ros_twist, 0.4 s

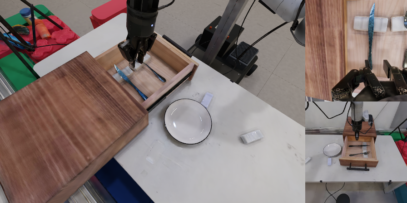R 606 -22 176, 20 5 -98, -90 -39 -20, 34. Camera 693 301 549, -19 -40 -90, -92 39 2

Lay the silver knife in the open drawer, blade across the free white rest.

twist: {linear: {x: -0.001, y: 0.000, z: 0.003}, angular: {x: 0.00, y: 0.00, z: 0.00}}
gripper: {position: 0.035}
